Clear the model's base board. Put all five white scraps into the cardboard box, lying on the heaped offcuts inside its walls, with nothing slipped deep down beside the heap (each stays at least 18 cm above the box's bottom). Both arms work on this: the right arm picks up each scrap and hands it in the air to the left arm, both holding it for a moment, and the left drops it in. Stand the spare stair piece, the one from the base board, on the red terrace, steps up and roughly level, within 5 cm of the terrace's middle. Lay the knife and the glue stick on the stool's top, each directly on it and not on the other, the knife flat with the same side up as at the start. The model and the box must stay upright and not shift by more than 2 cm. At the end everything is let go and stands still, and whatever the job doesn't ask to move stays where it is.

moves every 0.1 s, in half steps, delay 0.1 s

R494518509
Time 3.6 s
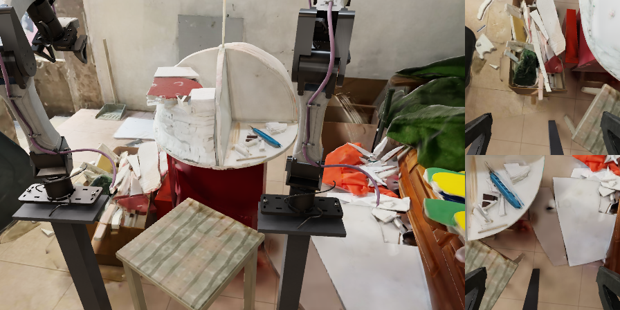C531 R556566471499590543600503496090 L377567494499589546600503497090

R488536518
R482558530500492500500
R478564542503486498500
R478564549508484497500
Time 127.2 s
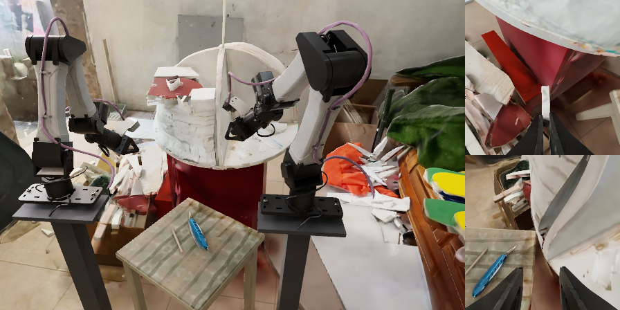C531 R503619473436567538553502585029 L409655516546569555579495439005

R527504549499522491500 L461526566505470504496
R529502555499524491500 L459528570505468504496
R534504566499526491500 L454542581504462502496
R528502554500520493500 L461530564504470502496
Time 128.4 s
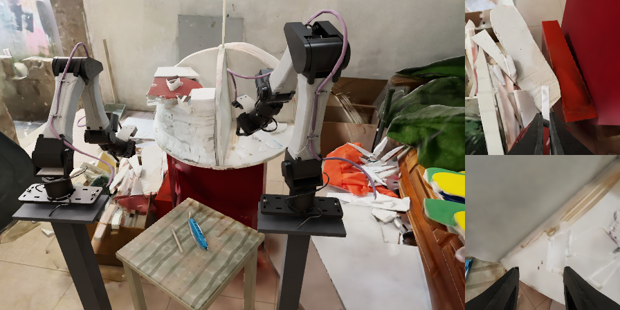C531 R512624490455576548573501568036 L395674543517570569598498478005

R540512567495528489500 L457560564497458502496
R541516562492528489500 L458562561494458502496
R543520558490530490500 L461564559494458502496
R542522556489530488500 L464566560494458502496
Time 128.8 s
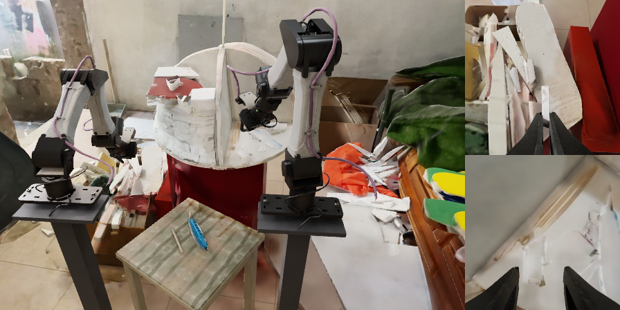C531 R515625499463578551580499559036 L389682554503570571600499497005

R545524557488530489500 L465570554492458503496
R540526557489528491500 L464572550492460503496
R540528557489528491500 L463574548491460501496
R536532555489526491500 L463576545490460502496
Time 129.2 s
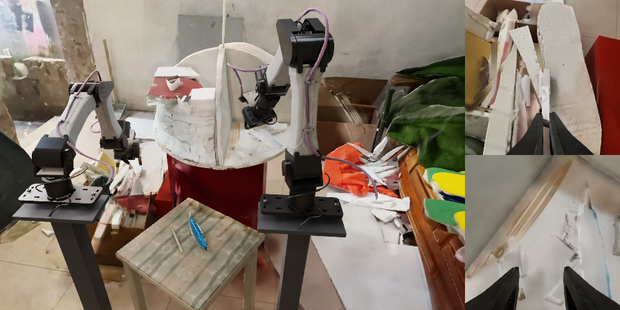C531 R518627507472581551587499550036 L385692565490570571599498515005

R530524540490522492500 L471562528490468502496
R524524534493518493500 L477560516490474502496
R519522528494514495500 L481560511491478504496
R518524529494512495500 L483560517492480503496
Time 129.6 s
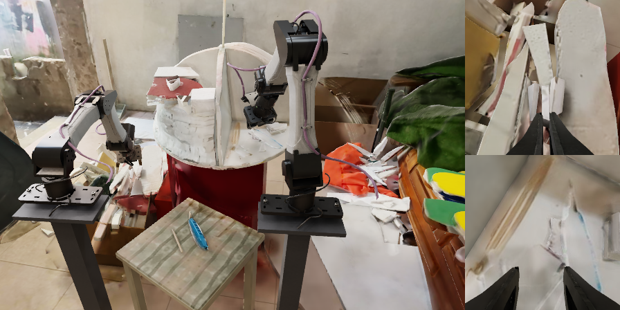C531 R519630512476583550590499544036 L382700572481571568596498528005

R516522526494510495500 L485556510492484503496
R516518523495510493500 L488548504492486503496
R515514519497508495500 L490536502493488505496
R516514516497508495500 L493530500493492505496
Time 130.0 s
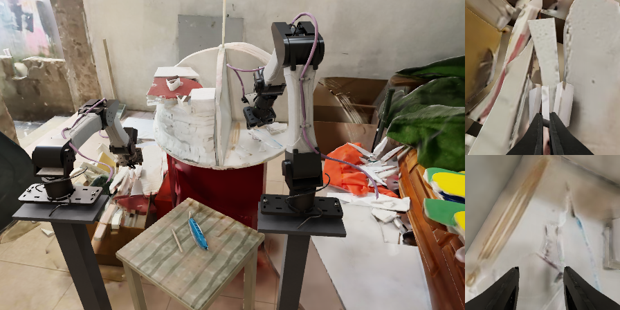C531 R519632515477584550590499543036 L380706575477572566594499534005

R513516515497508495500 L494528499495494503496
R511516516497508495500 L496528498495496503496
R511516516497506495500 L496530498495496503496
R510514515497506495500 L498532497496496505496
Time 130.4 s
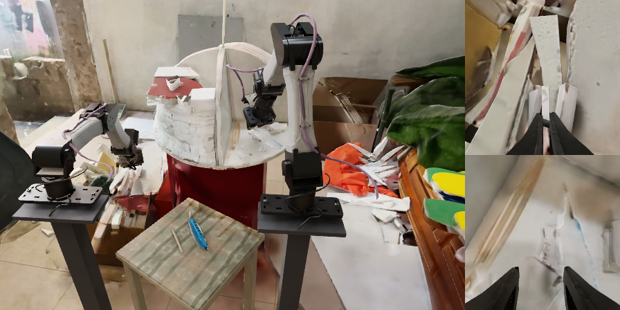C531 R520633516478584550591499542036 L380709576477572565594499535005

R510512515497506495500 L498528497496496505496
R511512512497506495500 L497520495496496505496
R511512509497506495500 L498514494497496502496
R512512506497506495500 L498508497
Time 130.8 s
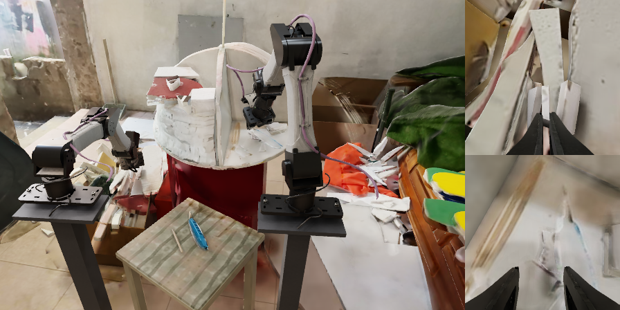C531 R519633517478584550591499542036 L380711576476573564594499535005

R512512506497506495500 L496506498
R512512506497506495500 L496506498
R511510505498504497500 L498506497
R507506503 L499506496
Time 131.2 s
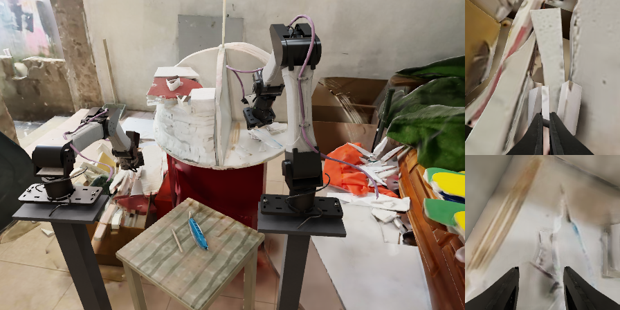C531 R520634518480585549591498540036 L379711576475573564593500536005

R506502501 L499506496
hold
hold
hold
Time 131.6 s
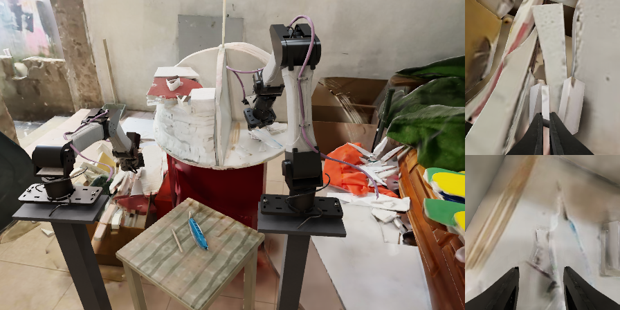C531 R521634518481585549592498540036 L380712575474573563593501537005

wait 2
R500510503
R499520506500496500500
R500528507
R500526510
R498512514504494499500
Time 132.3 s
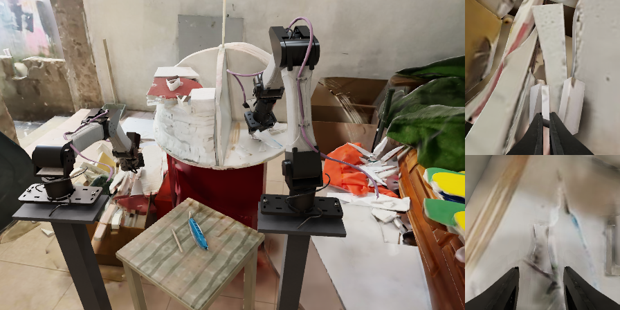C531 R522639517481586547592499539036 L380712575474573563593501537005

R495506513507494500500
R495506513507494500500
R495508513506494501500
R495512511506494501500
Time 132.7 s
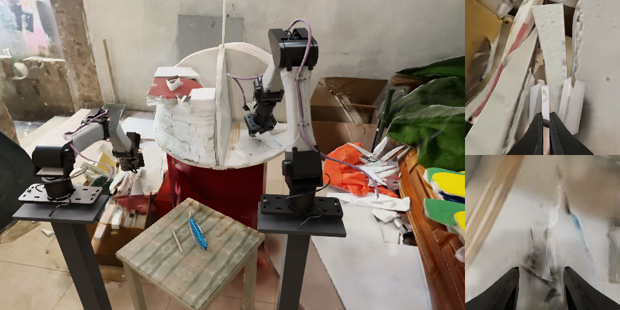C531 R522641518481586547592498540036 L380712575474573563593501537005

R495514511506496501500
R494508509506496501500
R493504507506496501500
R493500505504496502500
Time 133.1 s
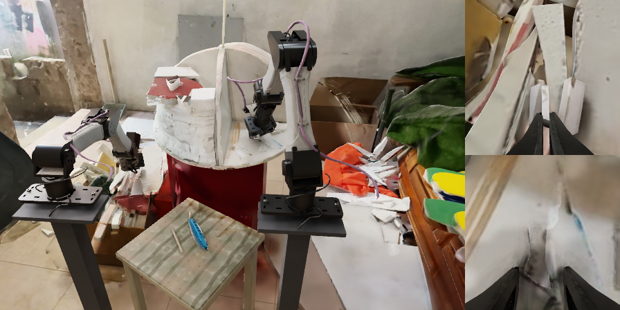C531 R522643519481586548592498540036 L380712575474573563593501537005

R493498505504496502500
R494500502
R494500502
R494500502
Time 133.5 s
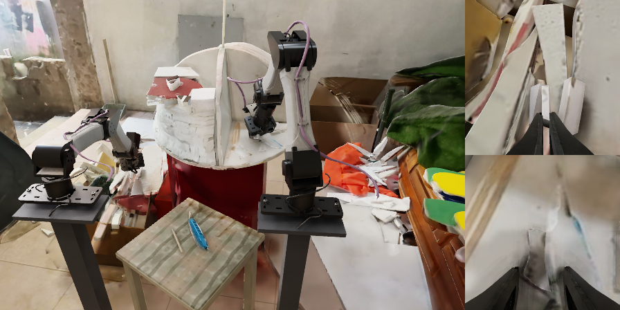C531 R522643520481585549592497540036 L380712575474573563593501537005

R496502498
R498504497
R499504496
R501504494
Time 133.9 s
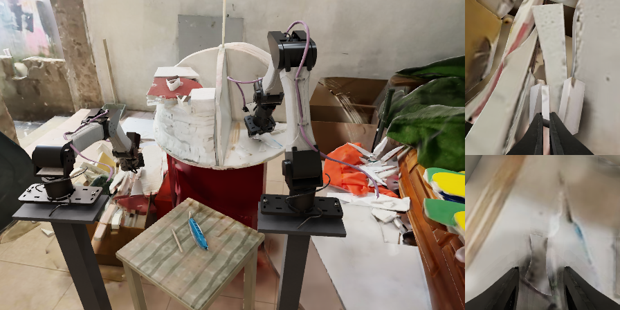C531 R521642520480584550591498541036 L380712575474573563593501537005

R501504494
R501504494
R502504496
hold
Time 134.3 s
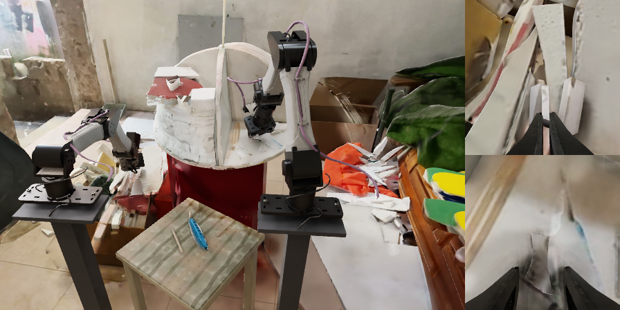C531 R521643520480585549591498542036 L380712575474573563593501537005

hold
hold
hold
R500500500499500498464 L501498502500500500524
R500500500499500498464 L500498500500500500524
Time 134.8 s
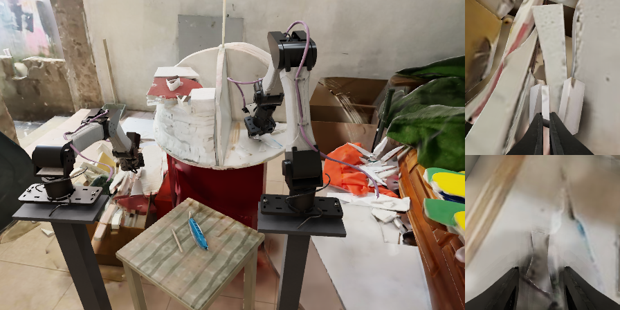C531 R521643520480585549591498542020 L380712575474573563593501537010

R500500500499500498481 L500498500500500500518
R500500500499500498481 L500500500
R500500500499500498481
hold
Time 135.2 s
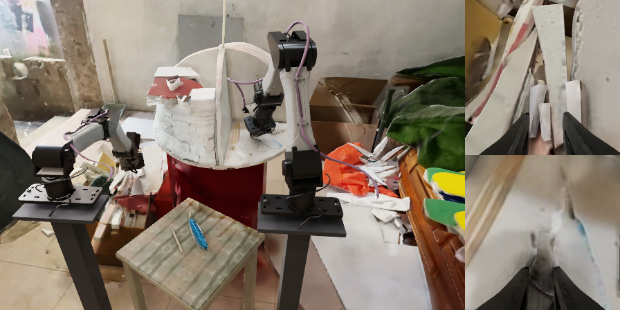C531 R521643520480585549591498542020 L380712575474573563593501537027

R499482506504500499490 L499482491
R499464513508500501490 L500464483
R498456511510500500490 L504440468500508500500
R497450510510500500490 L511402478507514500500
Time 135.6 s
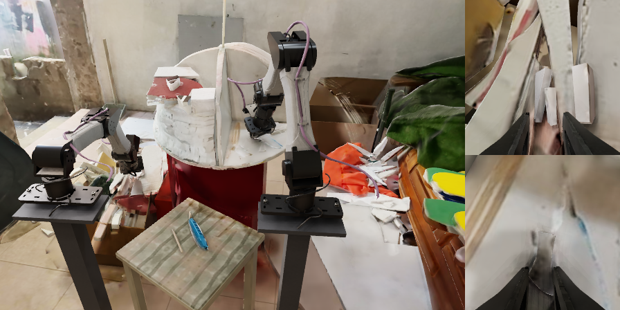C531 R521643519480585548591498542020 L379715566474577558593503537027

R497444510510500500490 L518374497514520500500
R496434501510496500490 L525368504520528501500
R494428492511494502490 L531380495519532499500
R492426481510492503490 L533396477514536500500
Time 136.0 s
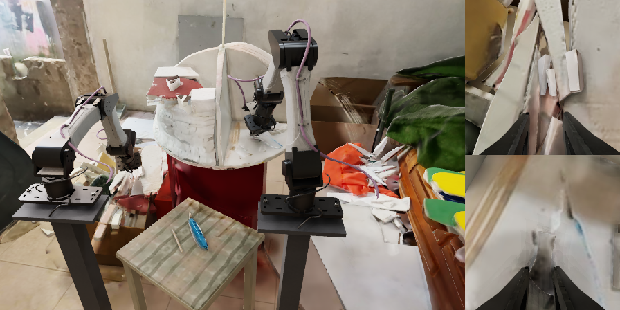C531 R521639519479585549591497542020 L382701561481576562596502527027

R491442484507494503490 L527424486512530499500
R487452468508488504490 L529424485512532499500
R484460453508484504490 L530418479512534499500
R480456441509480506490 L531412464510538500500
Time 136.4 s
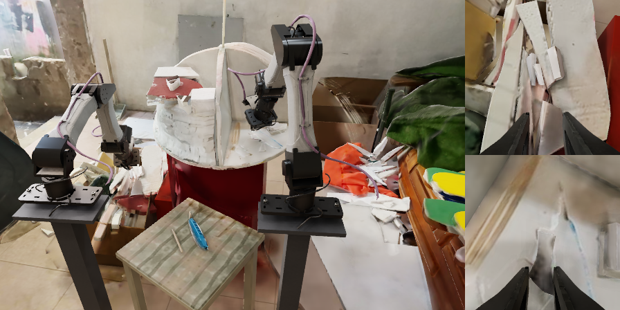C531 R522635514478584549589497546020 L386694553491576565599501513027

R475446447514476510490 L533404467512540499500
R473446451517474510490 L531402468513540498500
R472452449517474510490 L530406467513540498500
R469456449517472510490 L531410461512540499500
